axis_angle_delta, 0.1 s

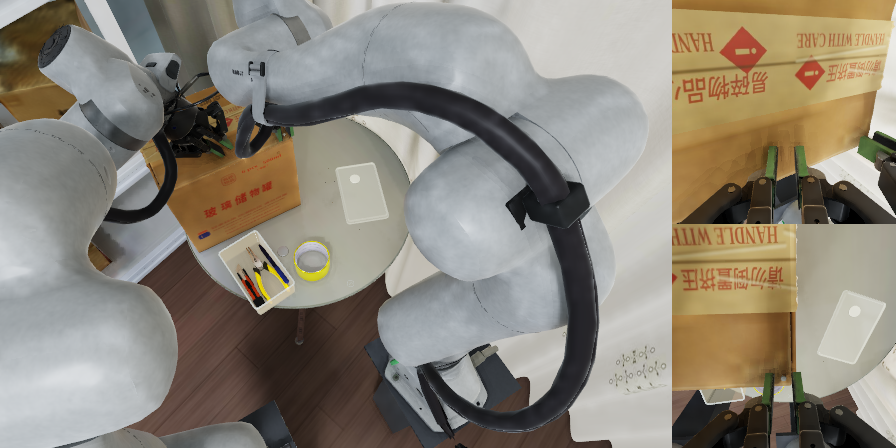R 481 -170 289, -1 1 -100, 0 -100 -1, 20. L 506 -45 290, -2 -47 -89, 0 -89 47, 19. Camera -84 33 988, 41 -24 -88, -50 -87 0

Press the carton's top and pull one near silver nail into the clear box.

right position: 0.2 0.0 -1.0; rotation: -0.59 -0.63 -0.51 0.8; gripper: 1.9
left position: 0.2 -0.1 -2.4; rotation: 0.82 0.56 -0.06 0.2; gripper: 1.9
